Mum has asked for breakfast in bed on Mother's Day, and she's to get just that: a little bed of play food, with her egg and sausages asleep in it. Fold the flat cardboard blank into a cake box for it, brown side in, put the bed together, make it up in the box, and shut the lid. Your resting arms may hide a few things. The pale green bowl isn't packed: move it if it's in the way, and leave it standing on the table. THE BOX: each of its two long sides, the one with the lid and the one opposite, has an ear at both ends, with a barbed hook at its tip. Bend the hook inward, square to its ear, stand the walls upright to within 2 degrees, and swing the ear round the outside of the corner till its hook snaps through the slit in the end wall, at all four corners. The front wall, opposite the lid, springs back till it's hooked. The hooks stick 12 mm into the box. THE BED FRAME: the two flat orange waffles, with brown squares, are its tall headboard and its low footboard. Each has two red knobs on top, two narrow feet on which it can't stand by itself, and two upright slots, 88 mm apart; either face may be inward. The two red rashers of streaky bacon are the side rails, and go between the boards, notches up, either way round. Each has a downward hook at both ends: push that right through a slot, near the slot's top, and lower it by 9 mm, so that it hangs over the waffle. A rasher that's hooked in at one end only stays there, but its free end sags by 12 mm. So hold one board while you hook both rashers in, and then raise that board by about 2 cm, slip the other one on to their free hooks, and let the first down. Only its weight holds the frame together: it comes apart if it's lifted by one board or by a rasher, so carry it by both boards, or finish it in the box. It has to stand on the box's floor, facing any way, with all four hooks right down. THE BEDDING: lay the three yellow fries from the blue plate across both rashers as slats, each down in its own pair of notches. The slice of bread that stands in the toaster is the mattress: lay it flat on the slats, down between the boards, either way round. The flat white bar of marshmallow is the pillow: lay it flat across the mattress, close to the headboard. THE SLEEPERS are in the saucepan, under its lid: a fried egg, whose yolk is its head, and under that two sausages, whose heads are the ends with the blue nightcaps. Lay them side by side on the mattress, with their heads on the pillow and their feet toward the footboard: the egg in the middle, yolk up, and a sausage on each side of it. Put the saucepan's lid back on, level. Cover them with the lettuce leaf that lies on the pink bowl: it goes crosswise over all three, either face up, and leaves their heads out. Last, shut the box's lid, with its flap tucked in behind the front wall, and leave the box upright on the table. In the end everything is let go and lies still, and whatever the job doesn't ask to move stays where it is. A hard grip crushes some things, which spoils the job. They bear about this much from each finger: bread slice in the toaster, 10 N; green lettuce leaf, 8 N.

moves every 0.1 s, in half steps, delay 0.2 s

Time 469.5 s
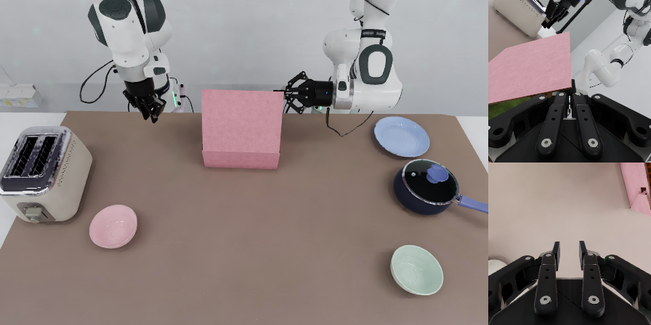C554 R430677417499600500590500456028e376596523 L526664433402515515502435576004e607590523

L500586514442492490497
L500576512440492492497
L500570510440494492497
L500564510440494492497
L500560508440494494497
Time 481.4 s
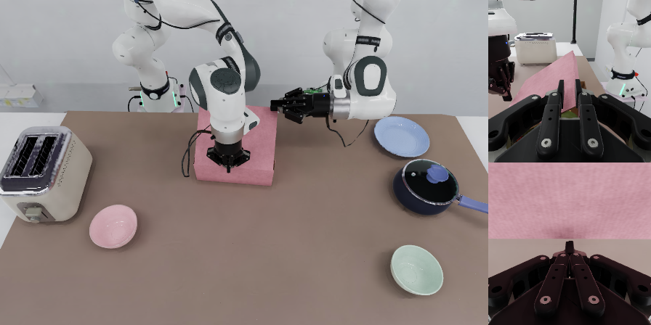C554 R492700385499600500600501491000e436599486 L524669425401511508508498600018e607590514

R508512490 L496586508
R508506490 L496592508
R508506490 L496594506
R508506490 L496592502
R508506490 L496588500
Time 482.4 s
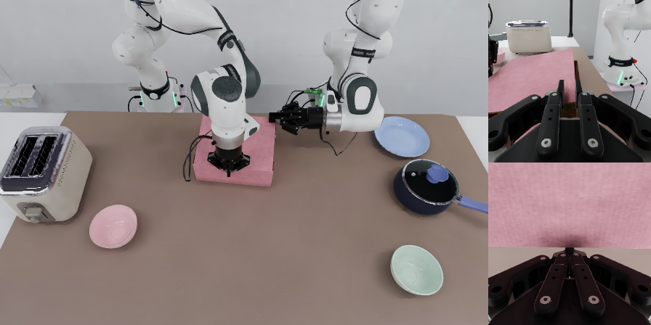C554 R492705384499600500600501491000e437600484 L525689432401510509509499600018e607591502

R502498510 L496536492
R504496514 L496536492
R502496516 L496536492
R502496518 L496536492
R500496520 L496536492
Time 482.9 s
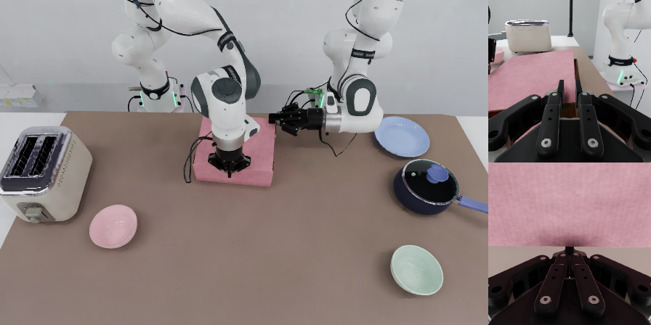C554 R492705384500600500600500491000e437600484 L525690432401509509509499600018e607591501

R498496524 L496532492
R498496522 L496524492
R498496522 L496514490
R496496522 L496504490
R496496522 L496498490
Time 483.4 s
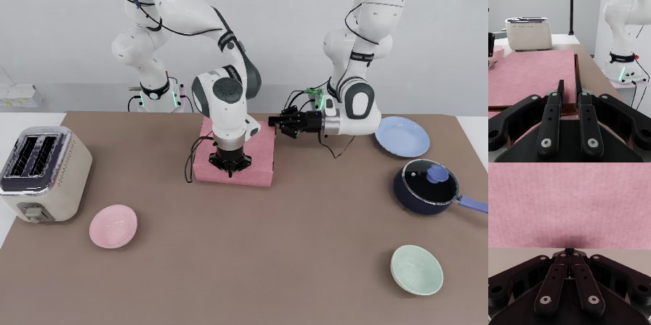C554 R493705384500600500600500491000e437600484 L525694432401510508508500600018e606591498

R496488512 L496502492
R494478504 L498506492
R494448504 L498510492
R494418504 L498514494
R492408506 L498514496
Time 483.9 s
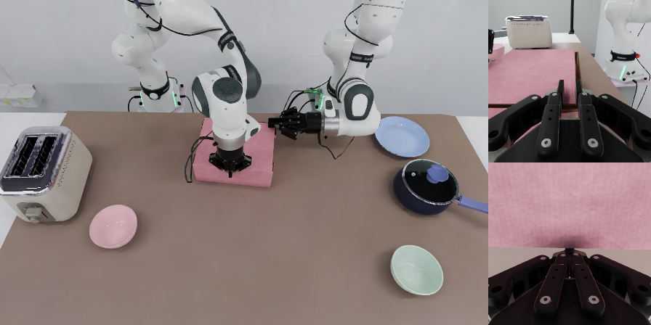C554 R493705384500600500600500491000e436600484 L525695432401510507508500600018e606592496

R464406508 L498512498
R438414510 L498512498
R418424508500500506500 L500514502
R402434510500500506540 L500514504
R394444516500500506540 L500514506
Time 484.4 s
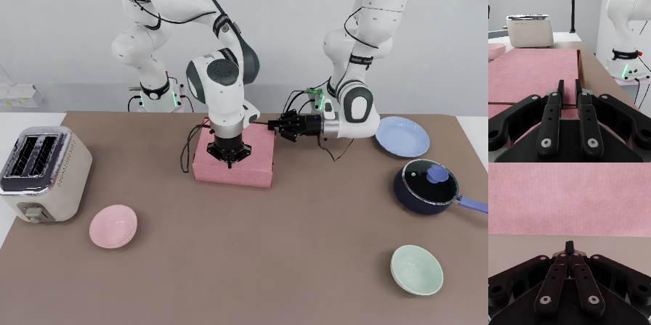C554 R491690384502600500600498491000e431597487 L524697430401510507507501600018e606592494

R386452520500498506540 L500514506
R408466522500496504540 L500514506
R408466524500494504535 L500514506
R406466526500494504523 L500514506
R396462526502494504510 L500514506
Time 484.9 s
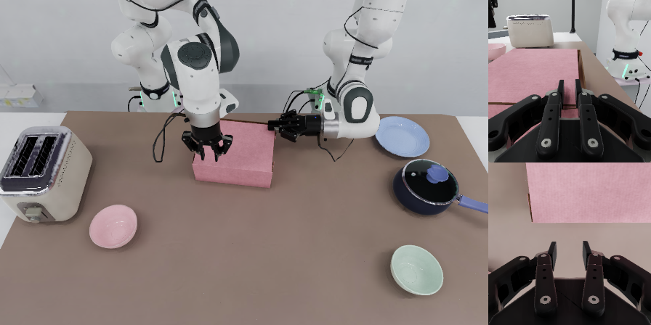C554 R476682384501600500599499488050e423593491 L524697430401510507507501600018e606592494

R412468524502494504500 L500514506
R436476520502494504500 L504488506
R460488518500494504500 L508460506
R474496516500494506500 L532442504500502502540
R476498514500494506500 L554426502502502502540
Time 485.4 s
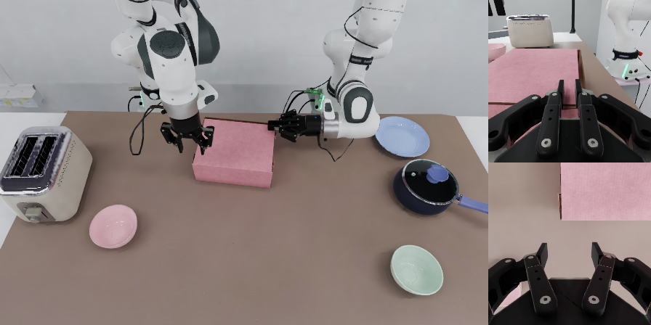C554 R465677386502600500599498489060e417591495 L524697430401510507507501600018e606592495

R478498512500494506500 L568416506502504502540
R480496510500494506500 L560424516502506502529
R482494512 L554428522502506502517
R488494510 L546436530504506502505
R494494508 L544442532504506502500
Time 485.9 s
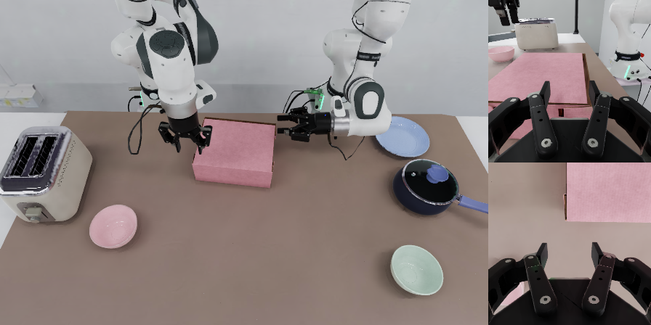C554 R463678386499600500600501491060e416591495 L532690426401511505505502600060e608591500

R498496504 L542446534506506504500
L538452536506508504500
L534456538506508504500
R502504498 L532458538504508504500
L530456536504506502500
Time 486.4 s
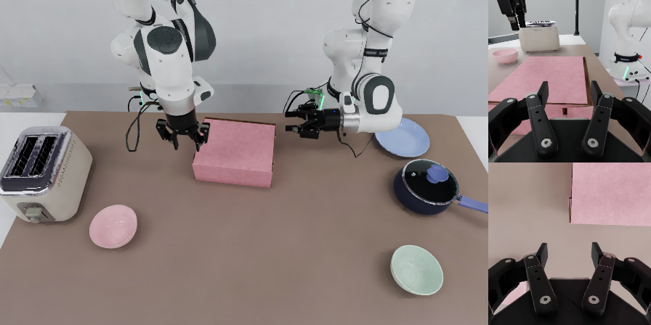C554 R462677388499600500600501492060e414591496 L537685425401511505505502600060e609590504

R500502496 L530456536504506502500
R500502496 L526456538506506502500
R500502496 L522460538506508502500
R500502496 L518464540506508502500
R500502496 L516468540504508504500
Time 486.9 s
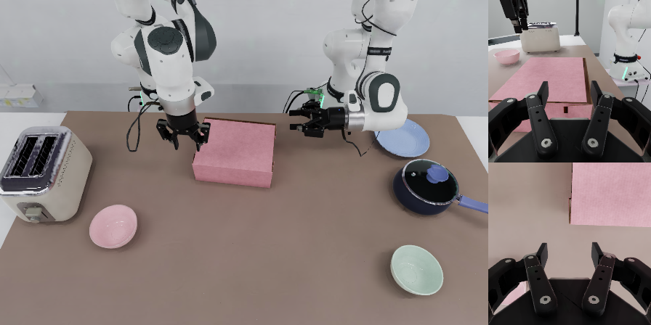C554 R462677388499600501600501492060e414591496 L540683425401511505505502600060e610590506

R502502496 L514470538504506504500
R502502496 L514470538504506504500
R502502496 L514470538504506504500
R502502496 L514474532504506502500
R500502496 L510480524
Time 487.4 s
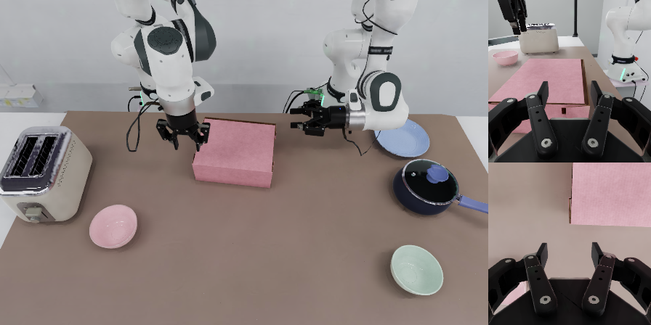C554 R462677388499600501600501492060e414591496 L541682427401510507507501600060e610590507

R500502496 L504486514
R500502496 L500494506
R502502496
L498504498
L498504496
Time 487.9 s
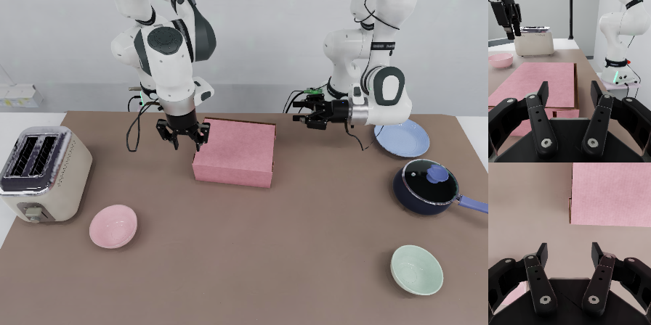C554 R462677388499600501600501492060e414591496 L542679430401510508508501600060e610590512

R502500496 L498504496
R502498496 L498504496
R502496496 L498504496
R502496496 L498504496
R502496496 L498504496
L498504496
L498504496
L498504496
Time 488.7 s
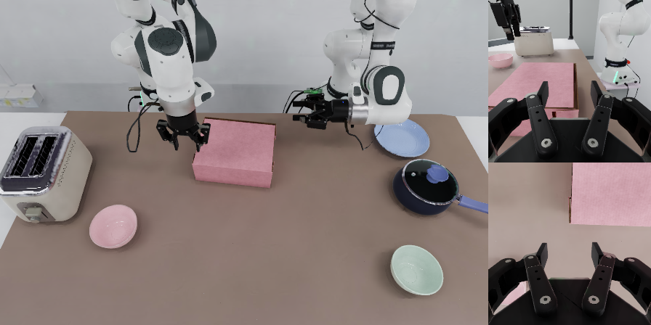C554 R463677387499600500600501492060e415591496 L542679430401510508508500600060e610590512

L498504496
L498502496
L498500496
L498498496
L498498496
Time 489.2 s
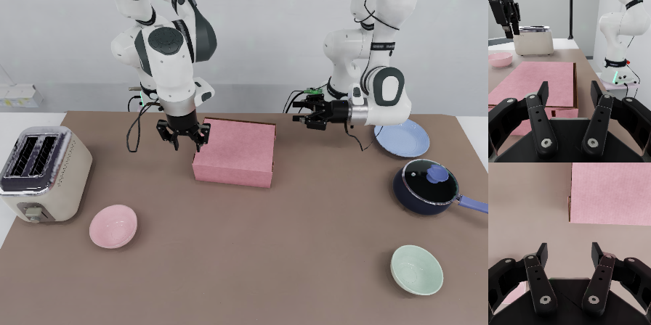C554 R463677387499600500600501492060e415591496 L542679430401510508508500600060e610590511

hold
hold
hold
hold
hold
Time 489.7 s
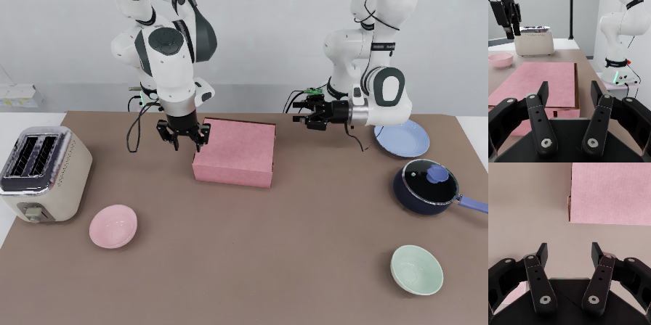C554 R463677387499600500600501492060e415591496 L542679430401510509509500600060e610590511

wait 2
R508492502494514504500 L494488496510502488500
R518486502488528508500 L488474492522506478500
R548492500486528506500 L482468486530506470500
R576500498486522502500 L478464484532502468500
R582506496488514500500 L478466488528500470500
R582522488490506496500 L478472494526496470500
R582532480494500494500 L478478496526492470500
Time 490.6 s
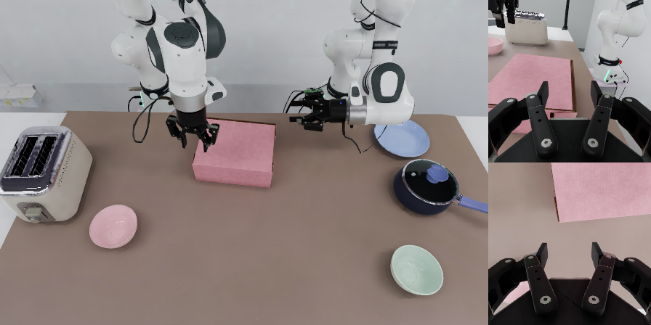C554 R471676388497600495597502476060e417591496 L538676427403521516512483598060e609590512

R584540478496498490500 L478480496526490470500
R588548480500494484500 L478482498526488470500
R592552480502492480500 L476484500526486470500
R590552480504488478500 L476488502526484470500
R580562482506482472460 L472490506528480468460
